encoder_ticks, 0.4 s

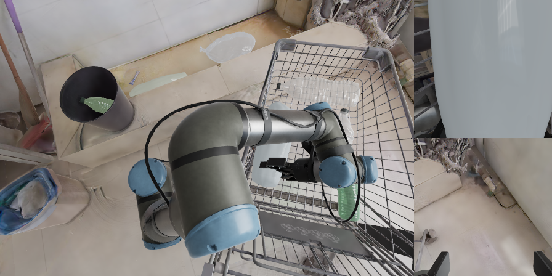R joints -72 -54 -110 -79 83 14, 373 -529 845, 48 0 -88, 3 -100 1, 88. L joints -152 -119 -100 -102 106 -65, 127 116 473, -9 78 -62, -14 -63 -77, 82. Camera -16 198 1360, 23 17 -96, 24 -96 -11
1231,1431,791,1146,2989,2213,88,320,692,910,889,3256,1313,82

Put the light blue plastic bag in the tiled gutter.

1231,1431,791,1146,2989,2213,88,384,676,1024,732,3205,1448,43
